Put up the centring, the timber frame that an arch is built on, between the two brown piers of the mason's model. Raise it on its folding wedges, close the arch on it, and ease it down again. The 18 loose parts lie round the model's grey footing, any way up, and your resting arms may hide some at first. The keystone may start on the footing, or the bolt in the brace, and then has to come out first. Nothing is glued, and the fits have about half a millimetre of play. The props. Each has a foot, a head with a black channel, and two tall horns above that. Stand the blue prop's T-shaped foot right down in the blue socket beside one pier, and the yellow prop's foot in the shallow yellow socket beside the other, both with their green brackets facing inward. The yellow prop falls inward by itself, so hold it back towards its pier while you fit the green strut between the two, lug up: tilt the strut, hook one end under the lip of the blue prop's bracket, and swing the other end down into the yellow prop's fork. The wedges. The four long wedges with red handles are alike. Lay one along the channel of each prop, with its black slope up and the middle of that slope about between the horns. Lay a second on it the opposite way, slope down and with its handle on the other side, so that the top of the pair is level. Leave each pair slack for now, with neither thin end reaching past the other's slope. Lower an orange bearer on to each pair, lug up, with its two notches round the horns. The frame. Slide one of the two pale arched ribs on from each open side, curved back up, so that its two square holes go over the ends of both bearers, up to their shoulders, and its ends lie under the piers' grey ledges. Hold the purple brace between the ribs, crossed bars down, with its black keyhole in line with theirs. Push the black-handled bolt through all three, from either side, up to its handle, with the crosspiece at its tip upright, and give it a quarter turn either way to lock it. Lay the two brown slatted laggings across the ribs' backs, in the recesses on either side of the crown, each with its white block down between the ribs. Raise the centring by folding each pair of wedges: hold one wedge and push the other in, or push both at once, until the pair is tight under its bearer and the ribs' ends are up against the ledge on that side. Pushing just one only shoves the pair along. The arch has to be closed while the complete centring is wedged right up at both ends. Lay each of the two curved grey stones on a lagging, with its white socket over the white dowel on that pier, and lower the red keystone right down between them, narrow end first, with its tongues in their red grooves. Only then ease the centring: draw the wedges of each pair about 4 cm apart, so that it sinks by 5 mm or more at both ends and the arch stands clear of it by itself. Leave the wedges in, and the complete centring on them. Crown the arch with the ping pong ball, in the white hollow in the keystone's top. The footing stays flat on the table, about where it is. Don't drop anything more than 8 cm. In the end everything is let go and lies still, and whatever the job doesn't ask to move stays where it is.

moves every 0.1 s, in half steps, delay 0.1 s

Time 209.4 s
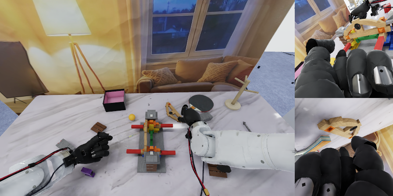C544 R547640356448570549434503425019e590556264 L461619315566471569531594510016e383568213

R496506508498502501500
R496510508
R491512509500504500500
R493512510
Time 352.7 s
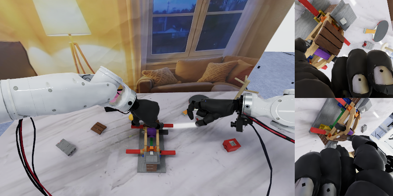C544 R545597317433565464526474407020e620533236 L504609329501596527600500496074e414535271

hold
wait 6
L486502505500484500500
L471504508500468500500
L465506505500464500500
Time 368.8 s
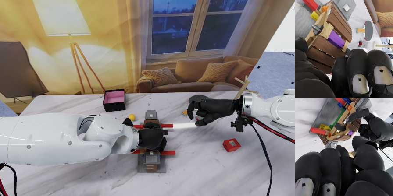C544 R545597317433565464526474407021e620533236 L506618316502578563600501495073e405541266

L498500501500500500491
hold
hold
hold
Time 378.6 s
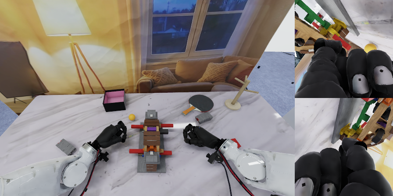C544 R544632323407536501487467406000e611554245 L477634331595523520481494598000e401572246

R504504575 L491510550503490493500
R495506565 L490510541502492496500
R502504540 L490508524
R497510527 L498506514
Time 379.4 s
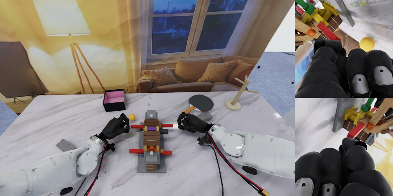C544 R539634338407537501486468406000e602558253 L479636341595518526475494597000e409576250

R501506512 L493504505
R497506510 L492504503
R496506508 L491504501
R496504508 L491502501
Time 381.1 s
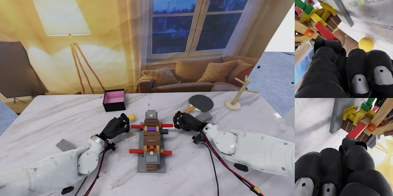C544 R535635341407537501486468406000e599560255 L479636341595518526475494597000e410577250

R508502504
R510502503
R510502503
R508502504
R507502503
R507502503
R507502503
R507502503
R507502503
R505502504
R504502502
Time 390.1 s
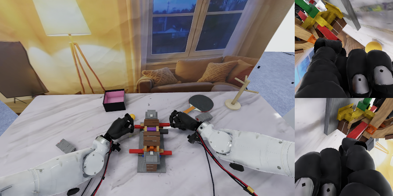C544 R530634341407537502485469406000e598560255 L483636340595517527474495596000e411578249

R514512434 L468496444496494501500
R499512422 L483496431495494496500
R499512422 L483498431495494496500
R500510427 L484500433494494499500
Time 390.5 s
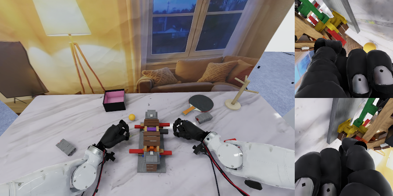C544 R533636328407538502485469406000e605558250 L479634328594516529471498596000e402575243

R499510432 L484500443494494499500
R500506456 L488500462
R500506466 L489500471
R498504467 L488500472498496501500
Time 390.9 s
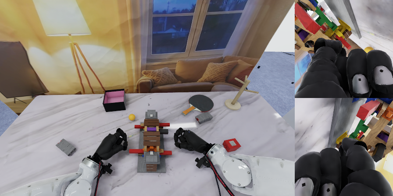C544 R532637317407537502486469406000e609557246 L478634318594516531469501595000e396574238

R500508466 L488502472
R502506472 L491502477497496500500
R502504479 L491502484
R498504484 L495504489
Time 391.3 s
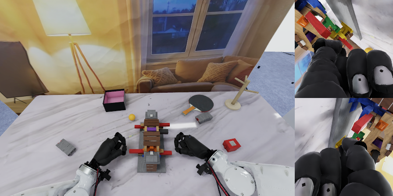C544 R532638311407537502486469406000e610557244 L478633312594516532468502595000e394573236

R494504487 L497504492
R491502487 L501504492
R489502488 L503502493e500496507
R490502490 L502502496498498501500e500496507
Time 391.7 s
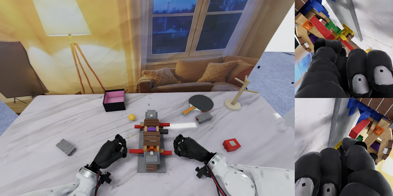C544 R530638309407537502485469406000e610557243 L479633310593516532467502594000e394573235

R495502493
L495502503
L493502505
L493502505
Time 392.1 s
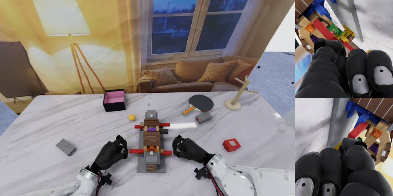C544 R529638308407537502485468406000e610558243 L480633309593516532467503594000e394573236

L493502505
L493502505
L493502505
L494502502
L496502501
L496502501
L497502502
L497502502
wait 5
R496500501500500497500 L503500500
R492500503 L506502501
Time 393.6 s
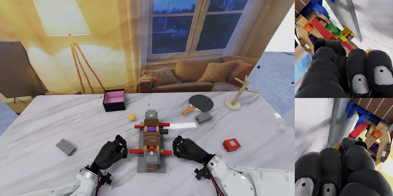C544 R529638308408538502485468406000e610558243 L479633310593517533467503594000e394573236

R490496503 L510500500
R488496504 L510500500
R488496504 L512498499
R490496503 L512498499
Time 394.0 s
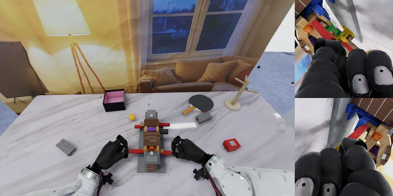C544 R528639308408539502485469406000e610558244 L480634310593517533466502594000e395573236

R492496503 L509498499
R494496502 L509498499
R494496502 L506498498
R494496502 L506498498
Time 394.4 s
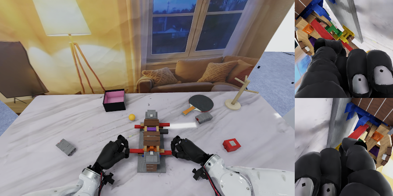C544 R527638308408539502484469406000e610558244 L481634310593517533466502594000e395574236

R494496502 L504498499
R496496501 L504498499
R496496501 L503498498
R496496501 L503498498
R496496501 L504498499
R496496501 L504498499
R496498501 L503498498
R496498501 L503498498
R497498500 L504498499
L504498499
L503498498
L503498498
L504498499
L504498499
L503498498
L503498498
L504498499
L504498499
L503498498
L503498498
L506498498
R496498501 L506498498
R496498501 L508498497
R494498499 L510498497
R493498500 L510498497
R493498500 L510498497
R493498500 L512498496
R493498500 L512498496
R494498499 L512498496
R494498499 L511498495
R493498500 L511498495
R494498499 L512498496
R494498499 L512498496
R503494500 L502494496
R512490499 L492490496
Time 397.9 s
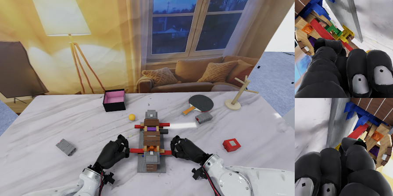C544 R527638308408539502484469406000e610558244 L481634311593517534466502594000e395573236

R512490499 L493490497
R516496501 L490492500
R520498501 L492492499
R523496501 L487492499
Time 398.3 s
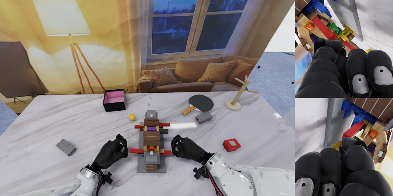C544 R528636308407538502486469406000e611557243 L479632310593517533466503594000e393572236

R522498499 L487492499
R522498499 L487492499
R519500499 L490492500
R514502500 L496494501
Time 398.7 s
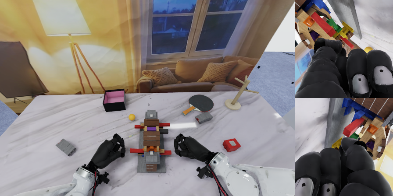C544 R531634308407538502485469406000e612555242 L476631310593517533466503594000e392570235

R510504497
R508506497
R509506499
R507506500
R507506500
R509506499
R509506499
R509506499
R509506499
R509506499
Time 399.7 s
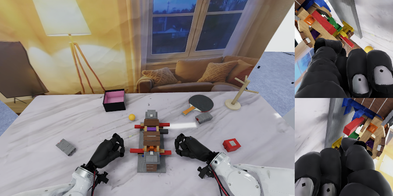C544 R531634308408538502485469406000e613555242 L476630310593517533466503594000e392570235

R506504501
R504504502
R503502500
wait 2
R511502512502496486500 L495480489497502502500
R521502522506492471500 L489458478492506506500
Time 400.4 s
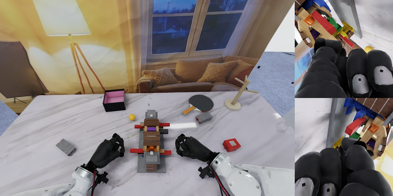C544 R532635308409540501485469406000e613554242 L476630310593517532467503594000e390569234

R522496531508492470500 L484442474490508510500
R519494526508492473500 L483436473490510510500
R514496520505494479500 L487446478492508506500
R515496521505494477514 L485446476493508507500
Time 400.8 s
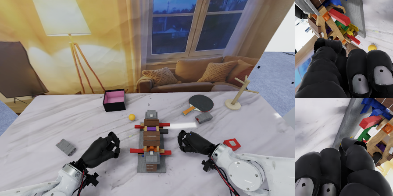C544 R536636313419558498485477404000e614550243 L474619304594525525473508596000e382558230

R517498524506490471506 L485440472490510510500
R512494521504494482500 L487454485493506505500
R515496521505494479505 L489460488496506505500
R519502523505490469506 L489460481493508507500
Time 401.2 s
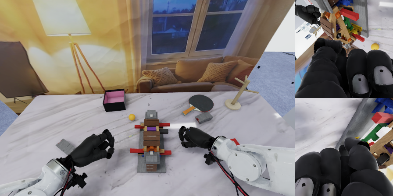C544 R539636317430571496487482402004e614547244 L471610300594531517478513597000e377547223

R519494531508490467506 L488458486495506506500
R519494533508490467507 L490464490495504503500
R519498531507490468509 L494480495
R520496532508490467507 L497492500
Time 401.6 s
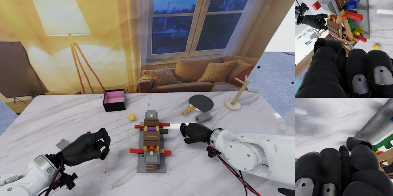C544 R544636322450586496491490401011e613543247 L469603297593535511482516597000e375541218

R523498533508490467508
R522496531508490467506
R522498531507490465509
R522498531507490465507
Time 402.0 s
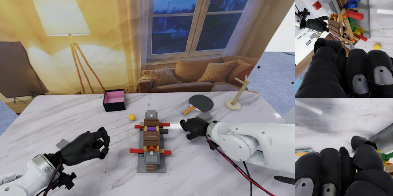C544 R548636328473596498497497400020e611539251 L469602297593535511482516597000e374540218

R520498532507490465509e484492519
R522498531507490465507e484494519
R520498532507490468509
R522498531507490468507
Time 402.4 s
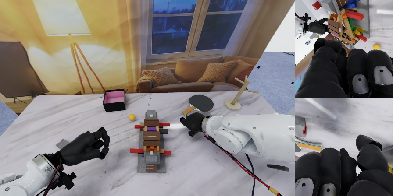C544 R553637333499600501505501400031e607537255 L469602297593535512482516597000e374540218

R523498533508490467508
R522500531507490465506
R522500531507490465509
R522498531507490465507
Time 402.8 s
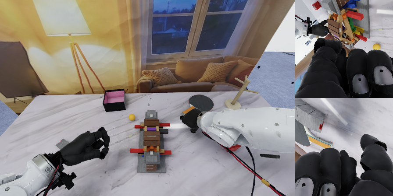C544 R557637339523597507513504401041e601535261 L469602297593535512482516597000e374540218

R524500530507490465509
R524500530507490465507
R524500530507490465507
R524500530507490465500
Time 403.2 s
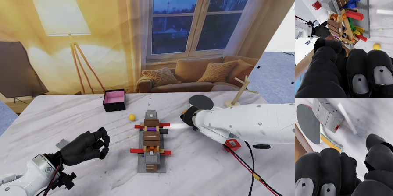C544 R562637345545588515522505403052e594533266 L469602297593535512482516597000e374540218

R524500530507490465500
R524500530507490465500
R521500527507490468500
R518504522506492474500
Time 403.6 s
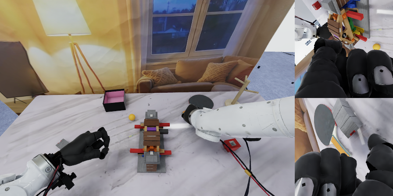C544 R566637351564573523531503405054e586533271 L469602297593535512482516597000e374540218

R517504517505494479500
R510502510504496488500
R509504506501498494500
R510506507501500494500
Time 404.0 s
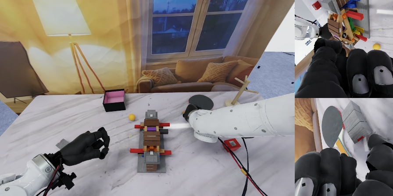C544 R569637354571564528535502406054e581534273 L469602297593535512482516597000e374540218

R513508508
R510508507501498494500e502514499
R513508508501498494500
R510506503
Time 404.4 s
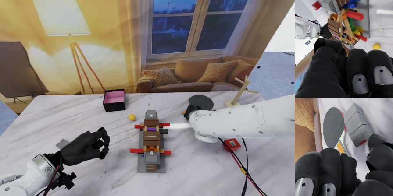C544 R571638355573561529536501407054e581536273 L469602297593535512482516597000e374540218

R504502502
hold
hold
R515512507
R525522511
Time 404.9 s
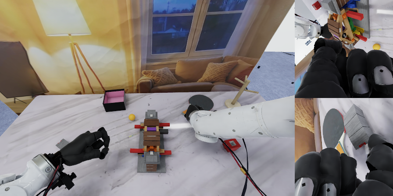C544 R572639356574561529536502407054e581537272 L469602297593535512482516597000e374540218

R525520507
R521516505
R519516506
R519514506
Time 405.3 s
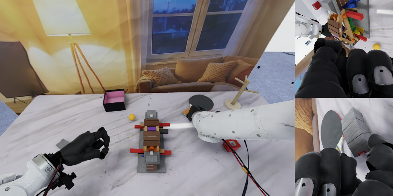C544 R577643357574561530536502407054e581541272 L469602297593535512482516597000e374540218

R516512506
R513510505
R512510504
R508506501
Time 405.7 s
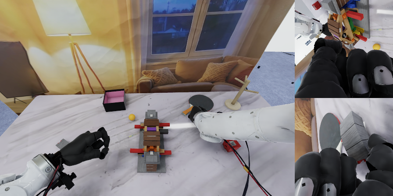C544 R579645358574561529536501407054e581543272 L469602297593535512482516597000e374540218

R507506503
R511508505
R510506503
R503502500498502501488
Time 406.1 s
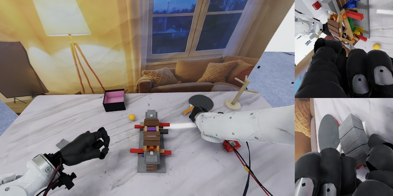C544 R581646359574561529536501407054e581544271 L469602297593535512482516597000e374540218

R500500500498500501488
hold
hold
hold
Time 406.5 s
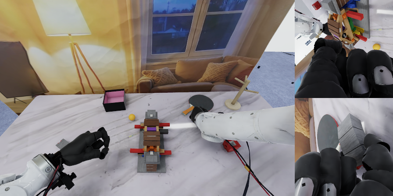C544 R581647359574561529536501407045e581545271 L469602297593535512482516597000e374540218

hold
R501500502500500500492
R501500502500500500492
hold
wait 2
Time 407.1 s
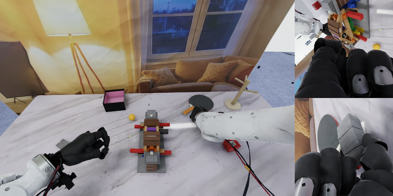C544 R581647359574561529536501407039e581545271 L469602297593535512482516597000e374540218

hold
R499500498500502500465
R500500500500502500465
R497500500500500500465
hold
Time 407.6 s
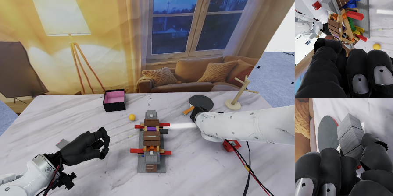C544 R581647359574561528535501406039e582544271 L469602297593535512482516597000e374540218

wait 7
R496474498498496501490
R494448495497492502490
R486434490492482506490
R473436482489474508490
R462442478488470511490
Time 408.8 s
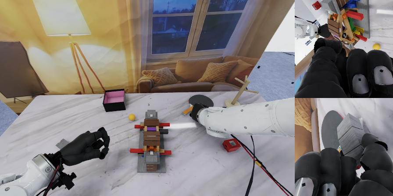C544 R578638357569565533545497411039e586534270 L469602297593535512482516597000e374540218

R457446477486470512490
R452450478485470510490
R446452479487470509490
R444456481489472508490
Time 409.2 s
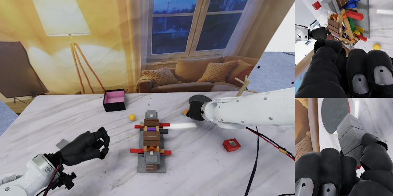C544 R567628352555573540565493424039e592522267 L469602297593535512482516597000e374540218

R443462482489472508490
R460474489493480507490e509486491
R459476487492482506490e507490493
R447474481489478508490
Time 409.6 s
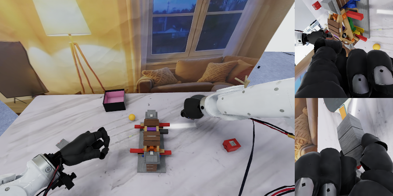C544 R556621347543580543579491439039e593516265 L469602297593535512482516597000e374540218

R450474489491482509490
R451476490493482507490
R444476486490476507490
R451476490492480506490
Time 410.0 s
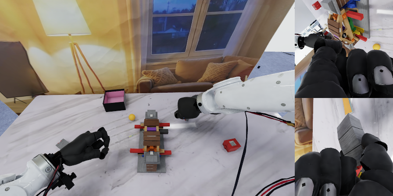C544 R546617344532585542587491451039e592514265 L469602297593535512482516597000e374540218

R451476493493482507490
R443478489490480507490
R444478491492480506490
R443480492493480507490
